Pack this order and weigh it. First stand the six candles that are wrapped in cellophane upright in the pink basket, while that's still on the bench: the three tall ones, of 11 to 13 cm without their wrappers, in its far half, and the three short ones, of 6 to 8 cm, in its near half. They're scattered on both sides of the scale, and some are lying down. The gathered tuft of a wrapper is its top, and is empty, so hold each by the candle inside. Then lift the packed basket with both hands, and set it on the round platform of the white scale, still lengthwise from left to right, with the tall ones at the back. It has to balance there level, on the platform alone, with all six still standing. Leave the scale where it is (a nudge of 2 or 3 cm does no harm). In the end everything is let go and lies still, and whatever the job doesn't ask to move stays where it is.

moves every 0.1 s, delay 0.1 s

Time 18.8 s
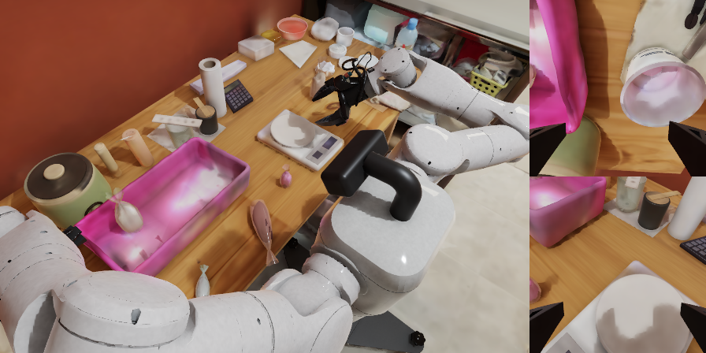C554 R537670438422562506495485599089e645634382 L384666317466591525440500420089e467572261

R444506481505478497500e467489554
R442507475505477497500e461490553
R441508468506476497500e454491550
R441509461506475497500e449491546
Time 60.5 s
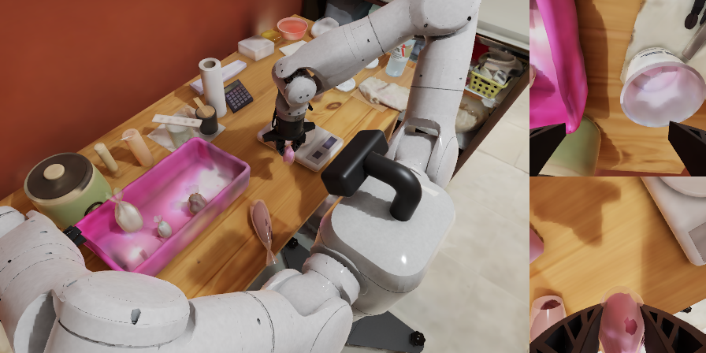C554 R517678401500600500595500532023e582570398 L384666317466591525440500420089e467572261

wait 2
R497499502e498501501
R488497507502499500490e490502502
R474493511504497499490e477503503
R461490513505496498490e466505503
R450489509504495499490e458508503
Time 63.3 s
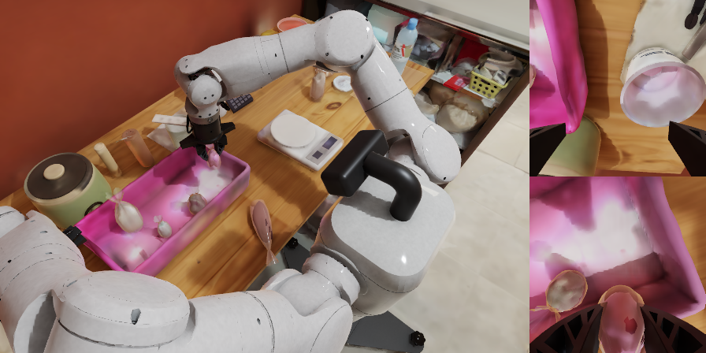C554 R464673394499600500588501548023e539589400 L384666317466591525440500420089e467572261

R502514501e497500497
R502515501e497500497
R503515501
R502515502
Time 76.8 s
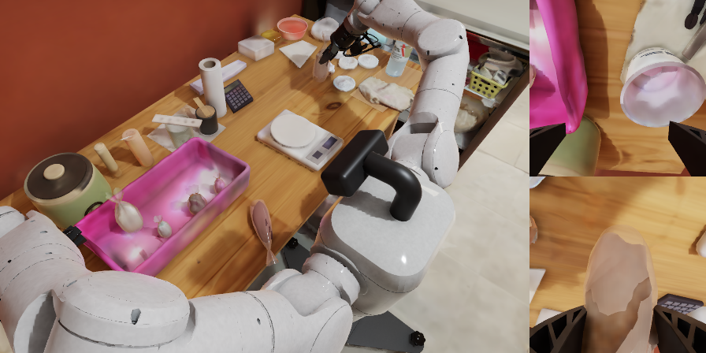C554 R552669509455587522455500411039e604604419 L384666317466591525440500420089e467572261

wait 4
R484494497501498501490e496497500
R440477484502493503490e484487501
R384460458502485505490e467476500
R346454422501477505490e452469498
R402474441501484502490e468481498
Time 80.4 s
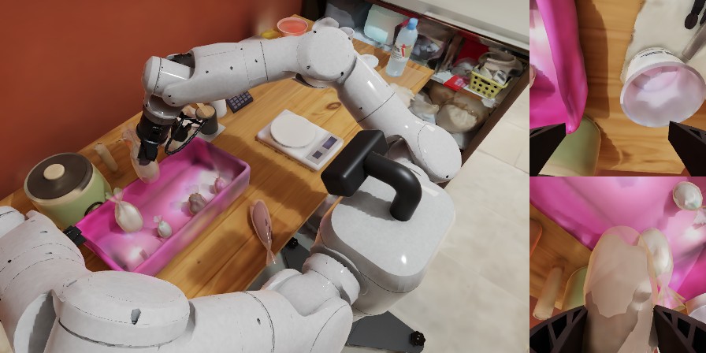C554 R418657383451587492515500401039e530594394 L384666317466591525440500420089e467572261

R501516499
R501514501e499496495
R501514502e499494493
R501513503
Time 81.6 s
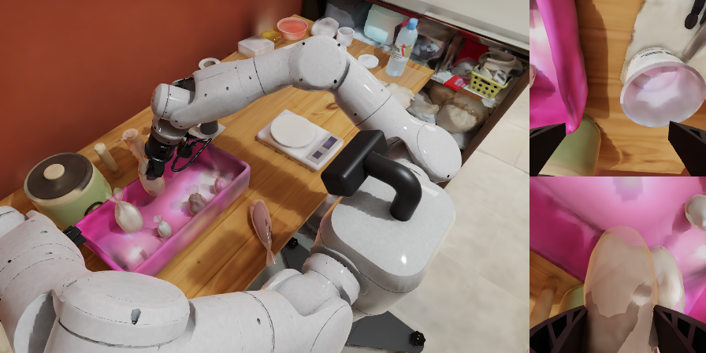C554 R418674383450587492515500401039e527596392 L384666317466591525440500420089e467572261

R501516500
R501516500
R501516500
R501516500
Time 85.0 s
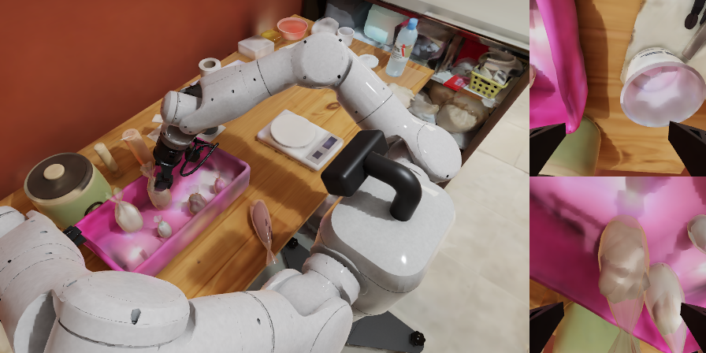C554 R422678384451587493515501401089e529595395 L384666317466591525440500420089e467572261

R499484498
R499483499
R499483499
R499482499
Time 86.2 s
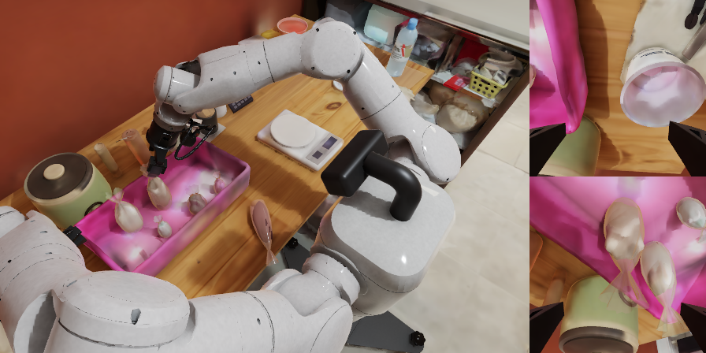C554 R422663384451587493515500401089e532588391 L384666317466591525440500420089e467572261

R499499497
R499499497
R500499498
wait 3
R499499498500500501500e500500500
R495498491498501503500e500499499
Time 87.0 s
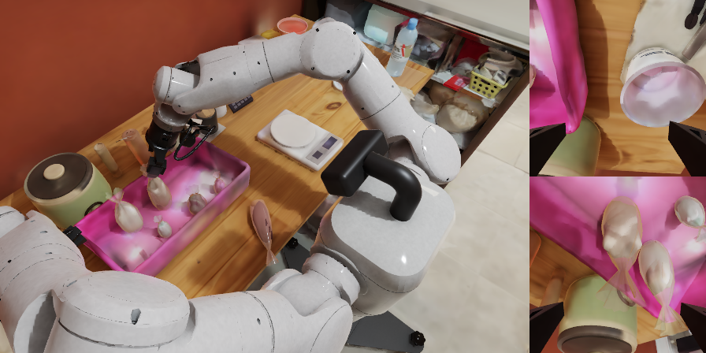C554 R422663384451587493515500401089e532588391 L384666317466591525440500420089e467572261

R490496483496501506500e499499498
R486495475496502508500e498499497
R485493468494504509500e498499496
R485492463492505510500e498499495
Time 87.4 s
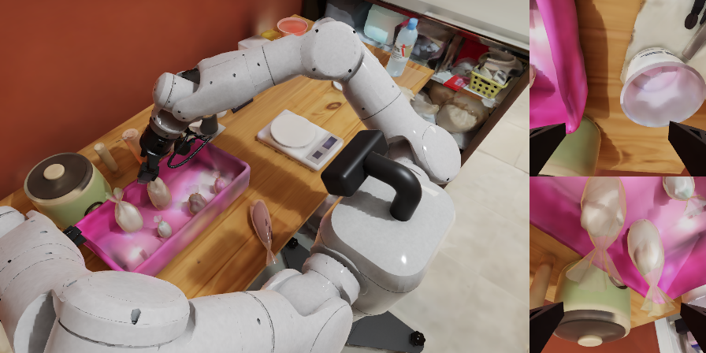C554 R416661376442581490511496401089e531588390 L384666317466591525440500420089e467572261

R486492464492508511500e498498494
R491494465491512509500e497498494
R498498468489516507500e497498493
R504502473489519505500e497498493
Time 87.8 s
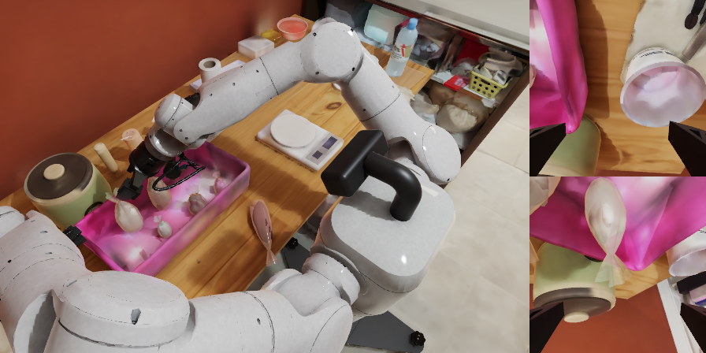C554 R411657363428569491496483402089e530587388 L384666317466591525440500420089e467572261

R514510478490522500500e497498493
R525518483490524496500e497498492
R538525487490525493500e497498492
R551532490492527489500e498498493
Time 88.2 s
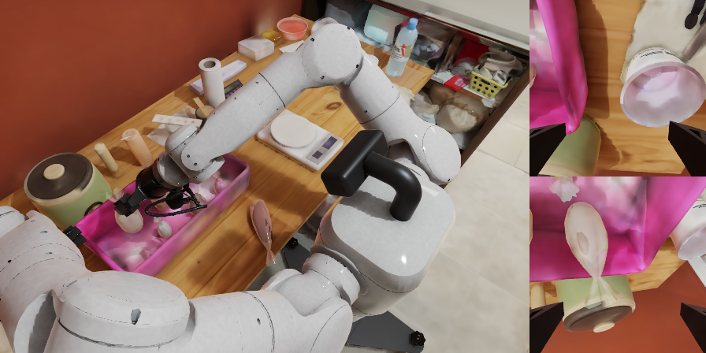C554 R418662356428570507461469413089e529586385 L384666317466591525440500420089e467572261

R563535491494527484500e497499492
R573535491496526481500e497499492
R580532492498525480500e497498493
R584528490499523479500e498499493
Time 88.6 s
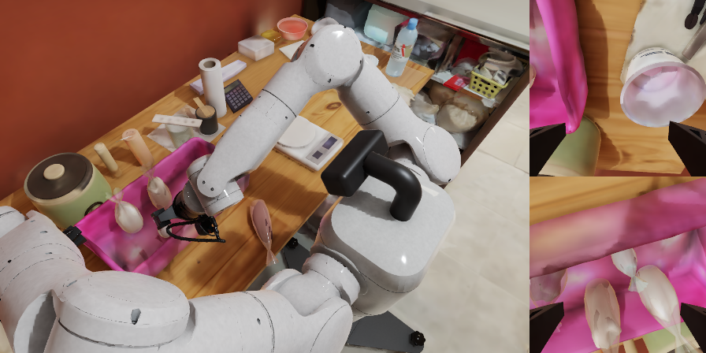C554 R447677353455585526422477442089e528586382 L384666317466591525440500420089e467572261

R584521491501521479500e498499494
R579513491502518481500e499499494
R571507491502515483500e499498495
R558503493502512485500e499499496
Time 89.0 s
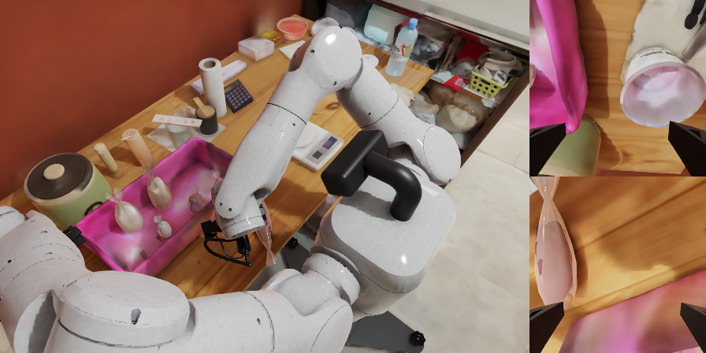C554 R481685349492593535405504469089e527585380 L384666317466591525440500420089e467572261

R542501495502508489500e499500497
R524500497501504495500e500500499
R509500498e500500499
hold
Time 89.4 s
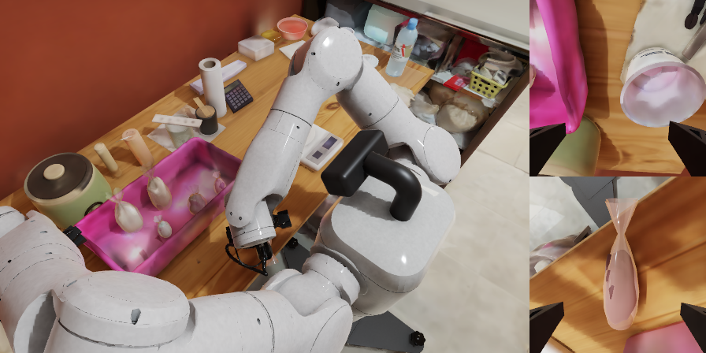C554 R497685347509593537404517479089e527585379 L384666317466591525440500420089e467572261

hold
hold
hold
R500505502500500500490
R501511503500500500490
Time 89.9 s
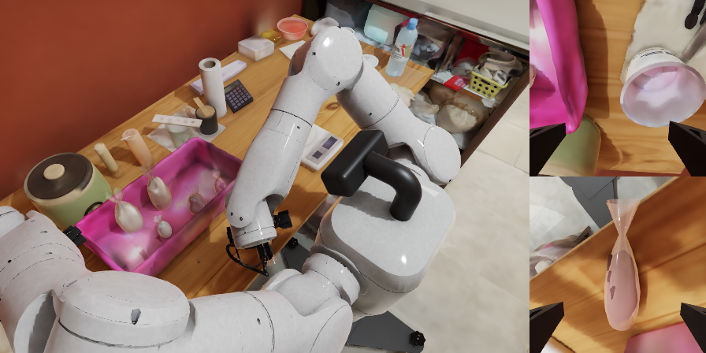C554 R497685347508593537404517479087e527585379 L384666317466591525440500420089e467572261

R502515505501500499486e497500494
R502515505501500499491e498499492
R502514506
R503514505
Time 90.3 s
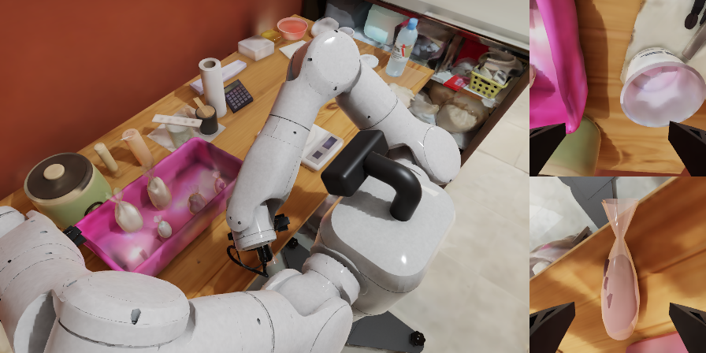C554 R497690348508593537404517480072e526586378 L384666317466591525440500420089e467572261

R503515504
R502515504
R503515505e497503496
R503515505e497501495
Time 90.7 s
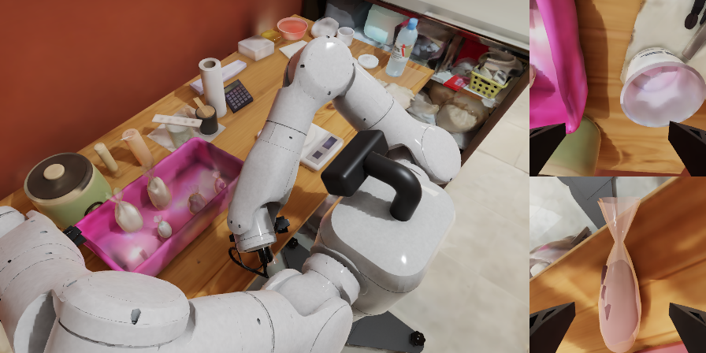C554 R497696350508593537404517480072e524588378 L384666317466591525440500420089e467572261

R502514506
R503515505
R503515506
R503515506
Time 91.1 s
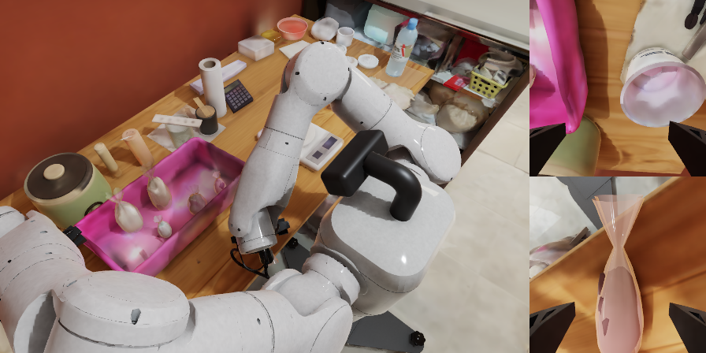C554 R498702351508593537404517480072e522590377 L384666317466591525440500420089e467572261

R503515506
R503515506e497503497
R503514507e497503496
R502513508
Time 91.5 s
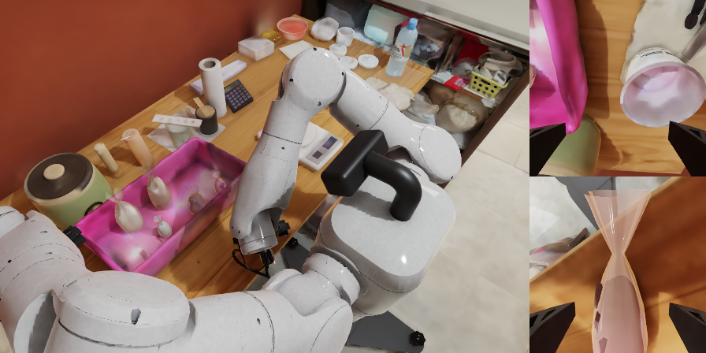C554 R498707353508593537404517480072e521593377 L384666317466591525440500420089e467572261

R503509504
R502507503
R501508503
R502508503
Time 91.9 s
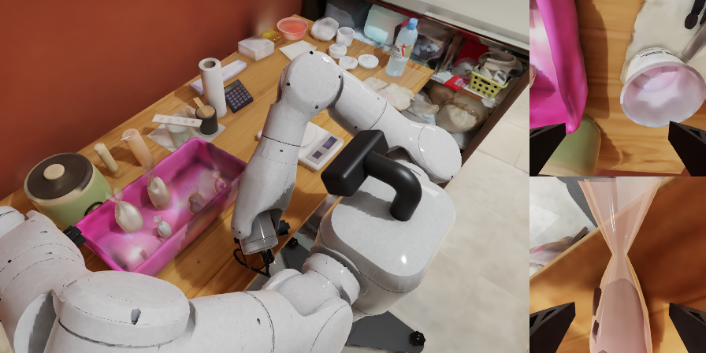C554 R499710355509592537404517480072e520594377 L384666317466591525440500420089e467572261

R501506502
R500503502500500500490
R500502501500500500490
R500501501500500500481e500497497
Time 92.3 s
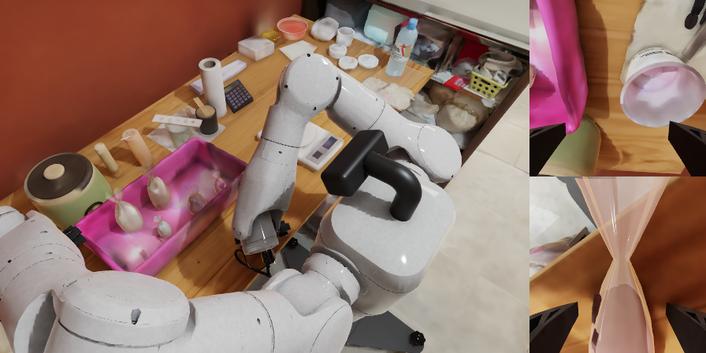C554 R499712355509593537404517480065e519595378 L384666317466591525440500420089e467572261

R500501501500500500481e500497497
R500500502501500500481
R500501501500500500481
R500501501500500500481
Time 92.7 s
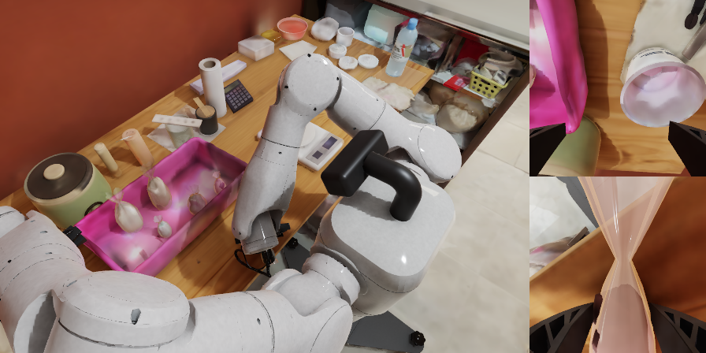C554 R499712356509593537404517480040e519595377 L384666317466591525440500420089e467572261

R500500501500500500481
R501500500500500500481
R500500500500500500490
R500500500500500500490
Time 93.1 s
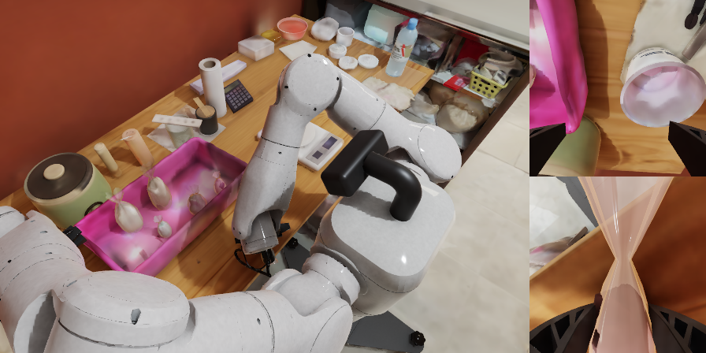C554 R499712356509593537404517480036e520595377 L384666317466591525440500420089e467572261

R501494500500500500490
R501488500
R499486499
R499486499
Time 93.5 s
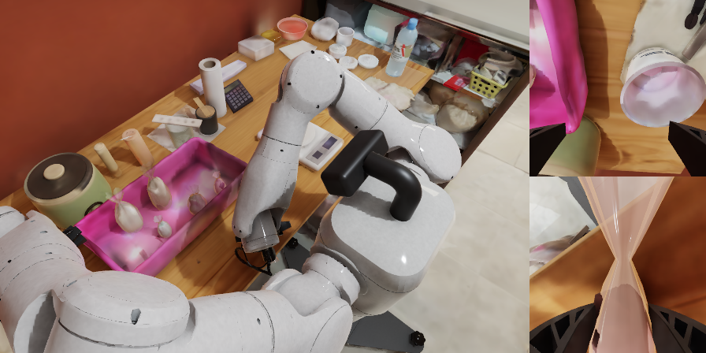C554 R499710356509592537404518480036e521593377 L384666317466591525440500420089e467572261

R499485499
R499484498
R499485498
R500491499
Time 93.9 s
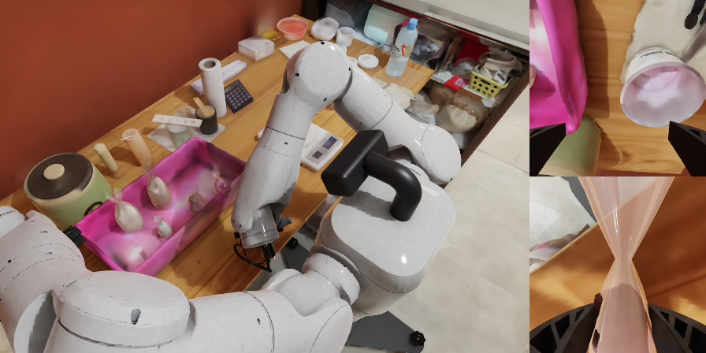C554 R499704356509592537404518480036e523589377 L384666317466591525440500420089e467572261

R499496499e503495497
R500499499e501497497
hold
hold
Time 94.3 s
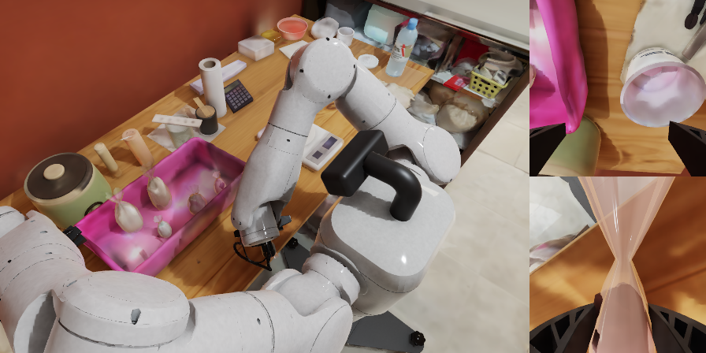C554 R499702356509593537404517480036e524587377 L384666317466591525440500420089e467572261

hold
R499498499499501500490e501499501
R497496499497505500490e504497505
R492491499493511502490e509494512
R485486499489516504490e515492518
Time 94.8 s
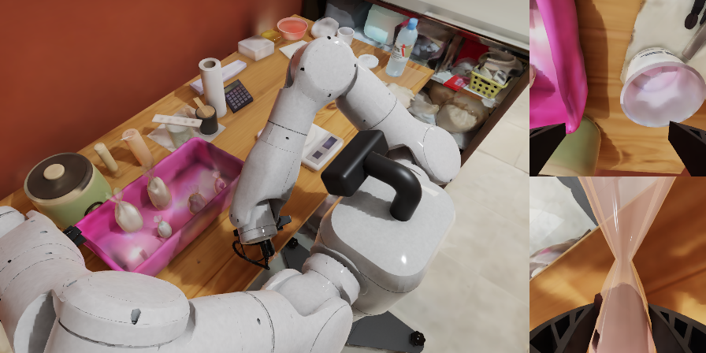C554 R499702355511594533403517484036e526586378 L384666317466591525440500420089e467572261

R480481499486521505490e519490522
R474475499483524507490e523490525
R468468499481526509490e528490528
R462461500479528511490e531491529
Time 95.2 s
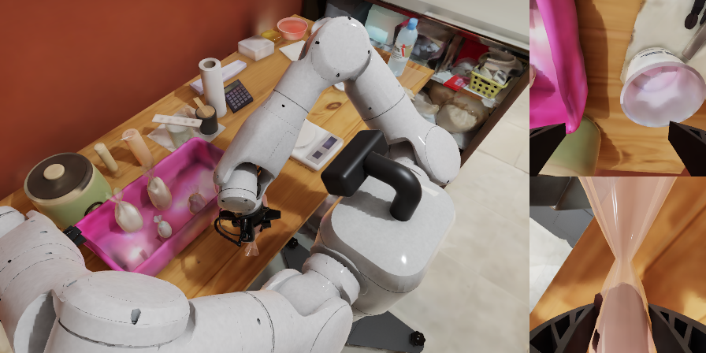C554 R491693353510599508401509512036e534583387 L384666317466591525440500420089e467572261

R457453502476528512490e534492528
R453445507475528514490e536494528
R451439514476528515490e537496526
R454434519475527516490e537498524
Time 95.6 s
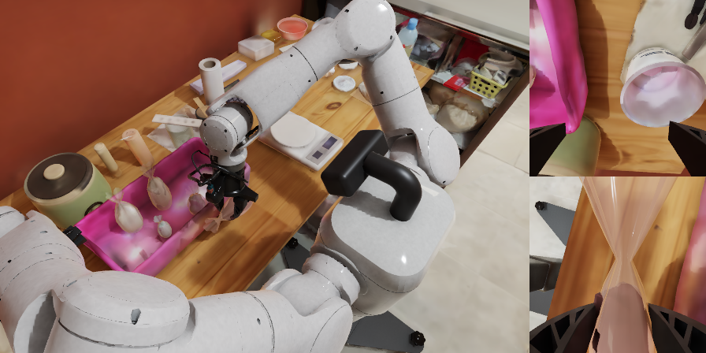C554 R474673354489596473413504549036e547580398 L384666317466591525440500420089e467572261

R457432525476525516490e536500521
R463433529479523515490e533502518
R469438530481520514490e529503515
R477447528484516512490e524503511
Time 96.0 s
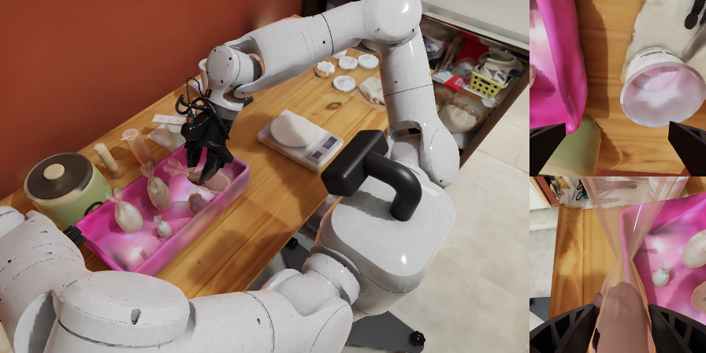C554 R458647363457577453433508574036e561580406 L384666317466591525440500420089e467572261

R485460525489512509490e518503508
R492475516493507506490e511502505
R496489507497503503490e504501502
R498496503
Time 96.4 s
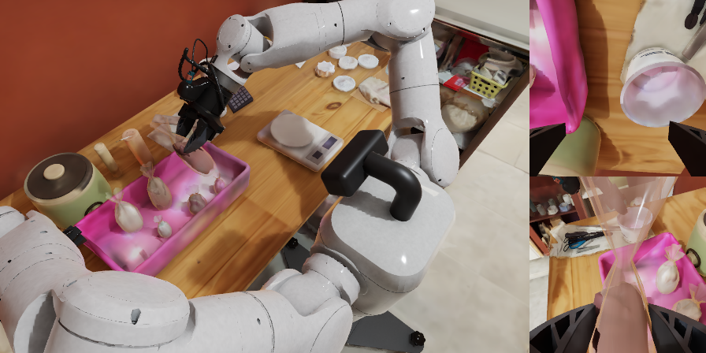C554 R453633370442565450443512581036e568581408 L384666317466591525440500420089e467572261

R499497502
R499497502
R499497502
R499497501
R499498501
hold
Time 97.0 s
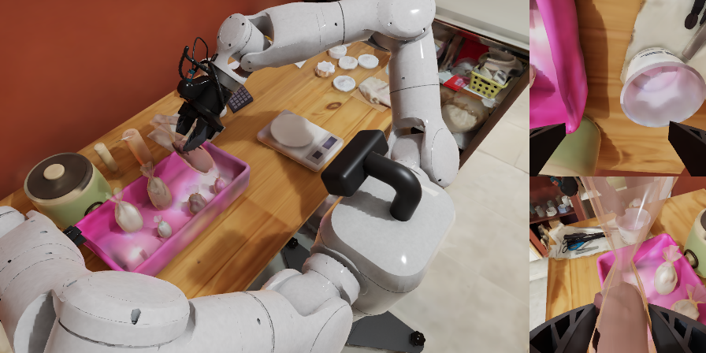C554 R453633371442564450444512582036e568581409 L384666317466591525440500420089e467572261

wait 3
R498501501e499500500
R493506504501502502490e497502501
R486515507502504504490e495504502
R482524509503506506490e492507504
R479528512503508507490e491508504
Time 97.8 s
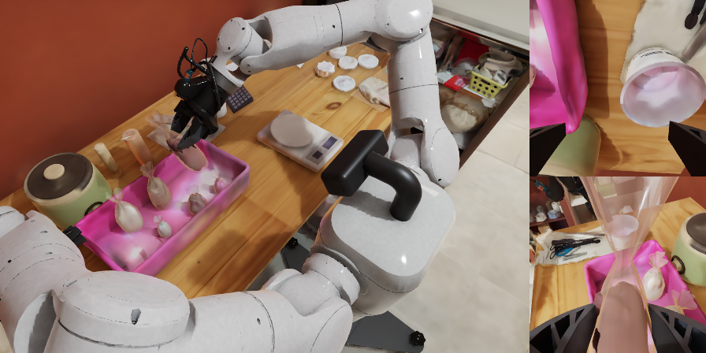C554 R448635374435561455447507585036e567582409 L384666317466591525440500420089e467572261

R478530513502509508490e490510505
R477532516502511509490e488512505
R479533517502513509490e488513506
R482532518500515509490e488514506
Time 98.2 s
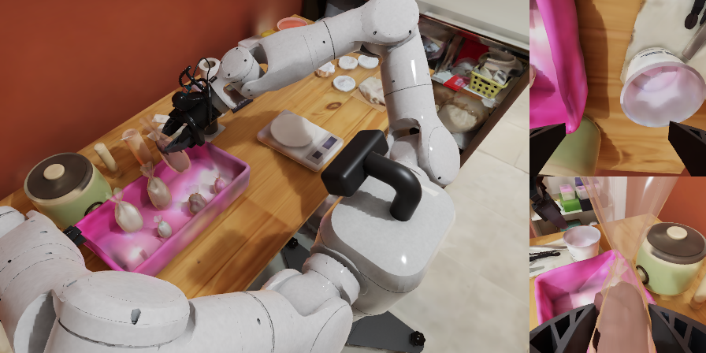C554 R437645382420551470462496593036e563586412 L384666317466591525440500420089e467572261

R487531519499516509490e488514505
R493531521498517508490e488514505
R498530521497517507490e489514505
R504530521497517506490e490514504
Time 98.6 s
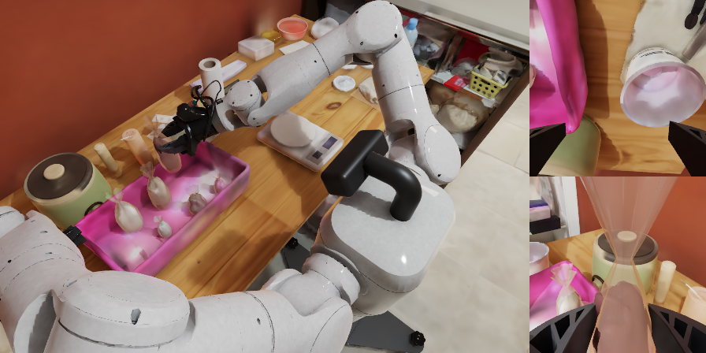C554 R431655393407537492489493599036e559592414 L384666317466591525440500420089e467572261

R508528519497516504490e491513504
R510526516497514503490e492512503
R510521513497512502490e493509502
R510518508497508501490e495507501
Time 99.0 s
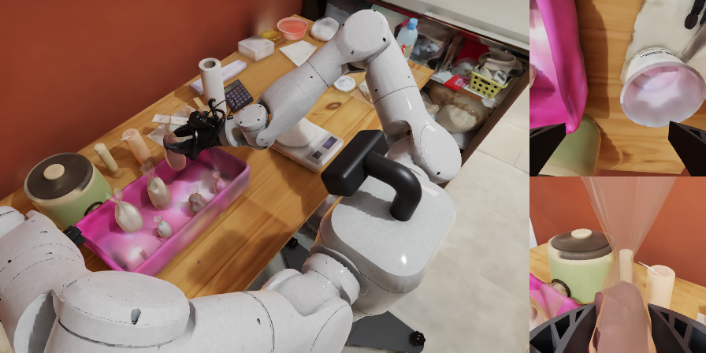C554 R434664403405530514514498599036e556597416 L384666317466591525440500420089e467572261

R507512503498504500490e497504501
R503508499e498502500
R501503497
R500502497
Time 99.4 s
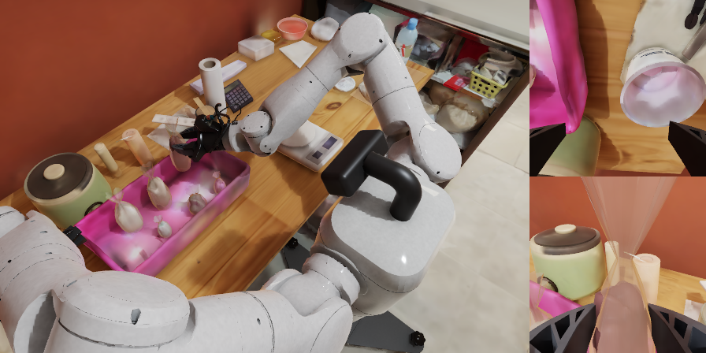C554 R436667405406529519520500598036e555598416 L384666317466591525440500420089e467572261

R500502497
R500502497
R500502497
R500502497
R500501498
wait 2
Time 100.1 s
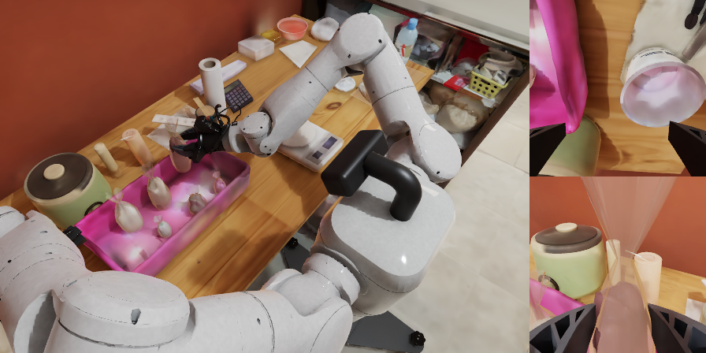C554 R436668405406530519520500598036e554599416 L384666317466591525440500420089e467572261

hold
R500504500
R501509500
R501513501
R500515503
R500516503
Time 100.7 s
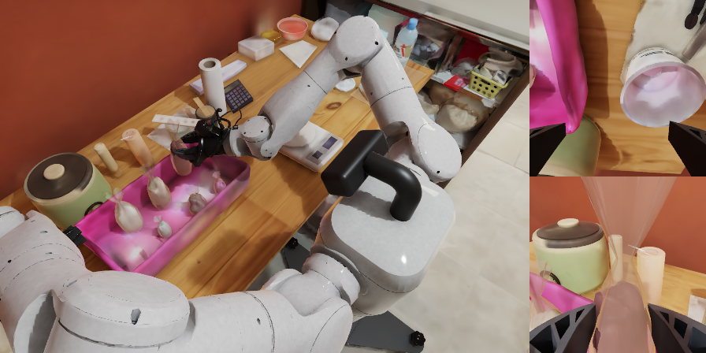C554 R436671404406530518519500598036e553600416 L384666317466591525440500420089e467572261

R500515503
R501515503
R500515503
R500516503
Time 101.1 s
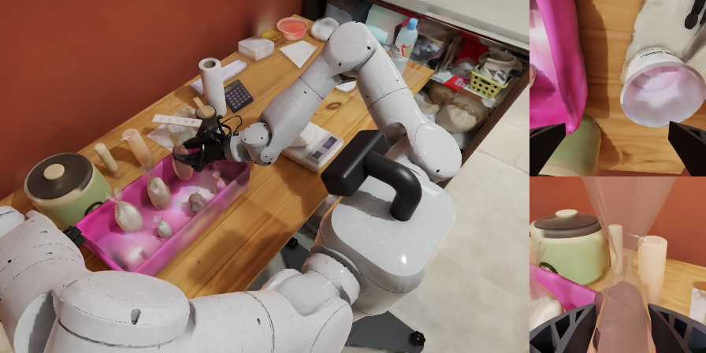C554 R436677404406530518519500598036e551604416 L384666317466591525440500420089e467572261

R500515502
R501515502
R501515503
R501513503
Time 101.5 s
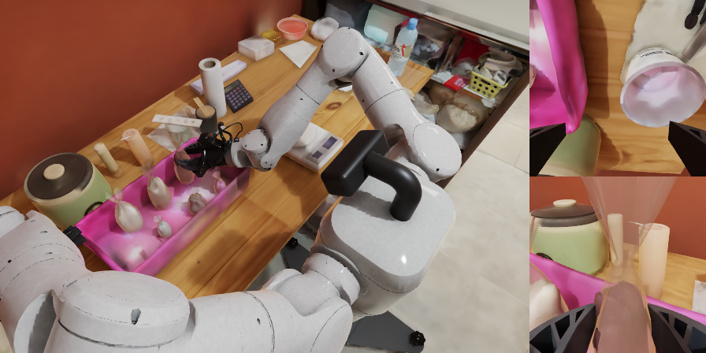C554 R436683404406530518519500598036e548607416 L384666317466591525440500420089e467572261

R500510503
R500507502
R500506503
R500505503
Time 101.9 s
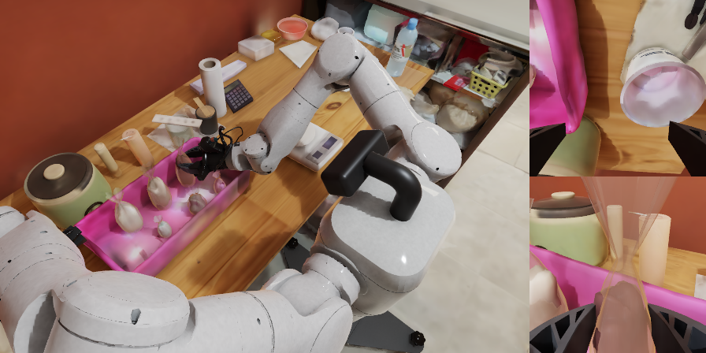C554 R436687404406530518519500598036e547609416 L384666317466591525440500420089e467572261

R500504503
R501503502501500500526
R501502502501501500526
R501502502500501500517
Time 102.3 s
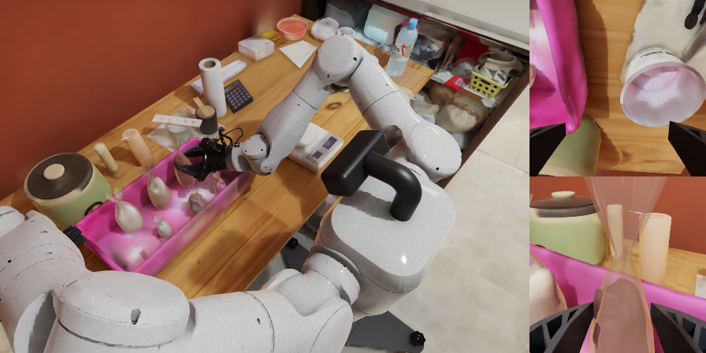C554 R436687404406529519519500598051e546610416 L384666317466591525440500420089e467572261

R501502501
R501502502
R501502503
R501501502
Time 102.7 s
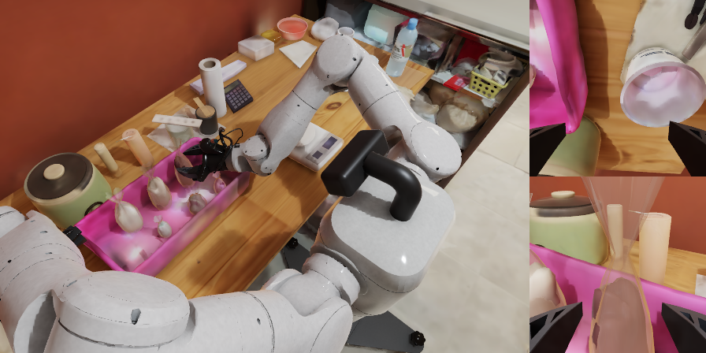C554 R436687404406529518519500598061e546610416 L384666317466591525440500420089e467572261

R503499501
R504497501
R507494499
R510491498
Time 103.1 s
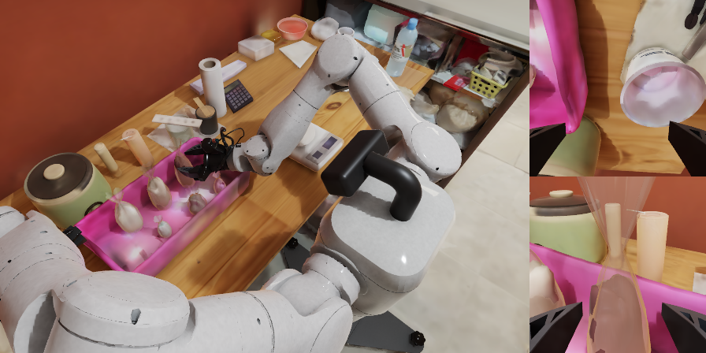C554 R437687404406529519520500598061e547609416 L384666317466591525440500420089e467572261

R511490497
R509488498500500500529
R508487498500500500529
R507489499500500500516
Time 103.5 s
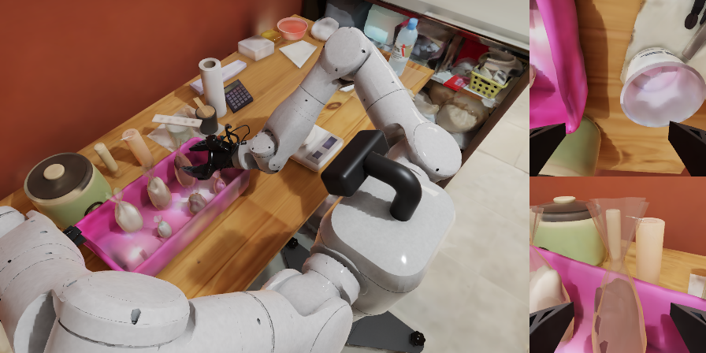C554 R441683403406529519520500598081e550606417 L384666317466591525440500420089e467572261

R505489499
R503487500
R502486500
R501485499
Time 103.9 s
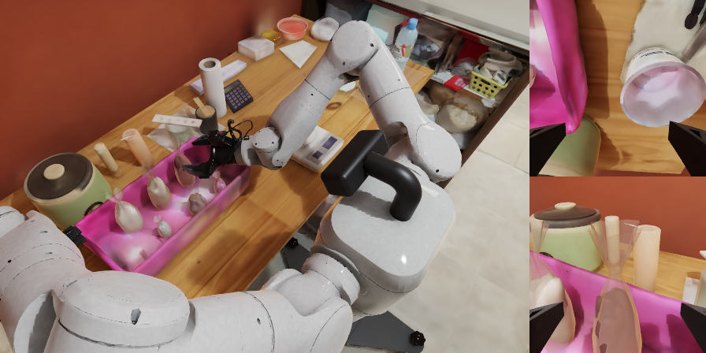C554 R443679403406530519520500598089e554603417 L384666317466591525440500420089e467572261

R500484498
R499483498
R499489498
R499495498
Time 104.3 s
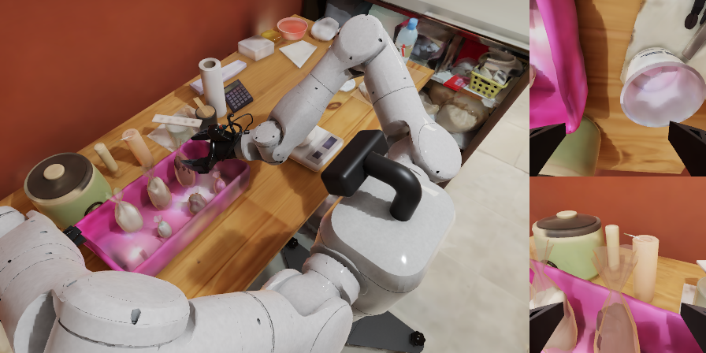C554 R443673403406529519520500598089e556600417 L384666317466591525440500420089e467572261

R500498498
R500498498
R500498499
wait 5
R502501503500502499500e500499500
R508505510498507495500e503496499
